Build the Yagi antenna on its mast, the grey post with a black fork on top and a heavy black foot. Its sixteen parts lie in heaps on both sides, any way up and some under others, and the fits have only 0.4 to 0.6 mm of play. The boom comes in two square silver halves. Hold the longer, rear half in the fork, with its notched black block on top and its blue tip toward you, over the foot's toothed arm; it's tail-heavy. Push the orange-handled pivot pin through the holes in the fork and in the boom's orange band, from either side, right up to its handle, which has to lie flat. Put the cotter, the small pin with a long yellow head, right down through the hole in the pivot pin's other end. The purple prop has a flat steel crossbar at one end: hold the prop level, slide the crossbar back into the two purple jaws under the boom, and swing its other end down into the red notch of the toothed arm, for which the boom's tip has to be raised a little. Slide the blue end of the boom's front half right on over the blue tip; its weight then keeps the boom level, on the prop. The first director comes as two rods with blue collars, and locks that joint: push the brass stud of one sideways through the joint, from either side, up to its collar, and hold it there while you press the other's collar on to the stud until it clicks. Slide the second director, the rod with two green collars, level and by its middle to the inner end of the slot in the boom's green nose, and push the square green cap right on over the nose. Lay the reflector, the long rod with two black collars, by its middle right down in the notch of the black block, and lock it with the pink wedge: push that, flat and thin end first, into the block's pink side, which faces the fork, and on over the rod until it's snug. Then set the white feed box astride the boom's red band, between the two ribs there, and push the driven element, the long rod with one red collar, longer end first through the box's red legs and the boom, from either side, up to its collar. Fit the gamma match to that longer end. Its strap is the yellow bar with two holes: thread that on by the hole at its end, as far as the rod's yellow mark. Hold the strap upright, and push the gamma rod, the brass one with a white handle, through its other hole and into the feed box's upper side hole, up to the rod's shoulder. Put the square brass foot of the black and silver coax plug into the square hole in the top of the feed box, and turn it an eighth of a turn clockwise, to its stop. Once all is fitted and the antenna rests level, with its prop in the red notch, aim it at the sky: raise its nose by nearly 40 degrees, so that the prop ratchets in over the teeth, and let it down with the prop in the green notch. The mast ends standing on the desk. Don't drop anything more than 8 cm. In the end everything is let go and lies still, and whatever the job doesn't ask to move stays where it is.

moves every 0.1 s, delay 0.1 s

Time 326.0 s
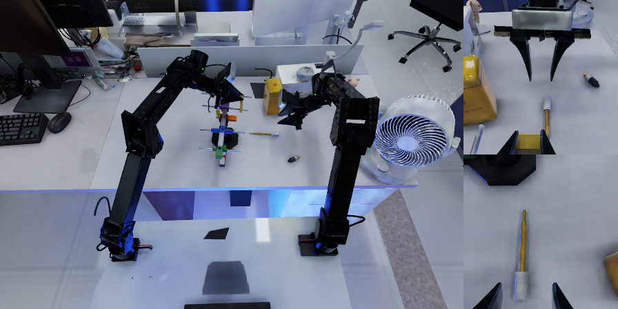C556 R537685418431572508511499599035 L503660423592539493493498400015

R507510495499499498500
R506509495
R505510495
R505509495498499499500
R505508496
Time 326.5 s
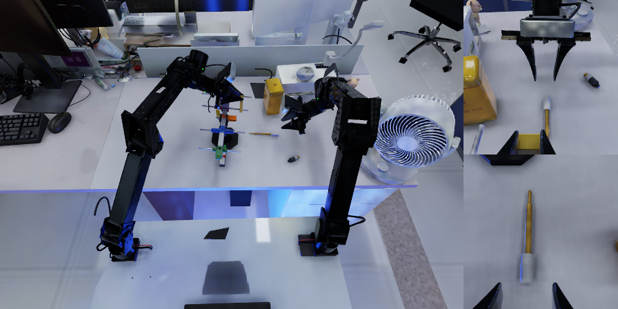C556 R540690416433574507510499600035 L503660423592539493493498400015

R505508495498499498500
R505507495
R503506494
R501505495
R500503497
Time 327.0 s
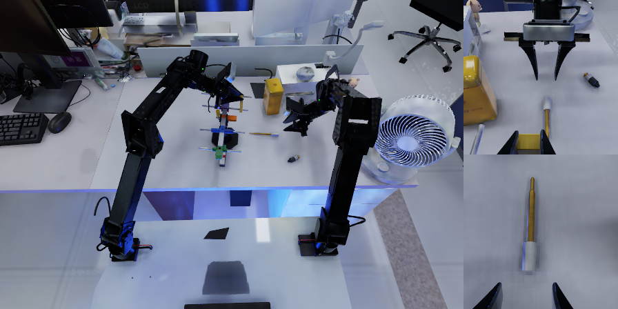C556 R542692415434575506509500600035 L503660423592540493493498400015

R500502498
R500502498
R499502498
R499502498
hold
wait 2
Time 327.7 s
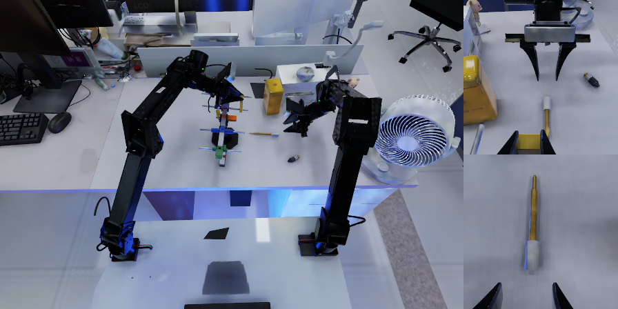C556 R542692414434575506509500600035 L503660423592540493493498400015

hold
R494511500
R488522501
R483526503
R481523505
R485517506
R489513505
